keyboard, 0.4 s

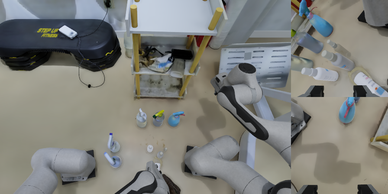R 440 814 414, 1 100 0, -38 0 93, 46. L 80 986 36, 10 72 69, 48 57 -67, 34. Camera 1148, 1 89 46, 100 -1 0

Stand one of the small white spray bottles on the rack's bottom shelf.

R> x1 L> a4 f5 s33 i5 e30 j29 x1
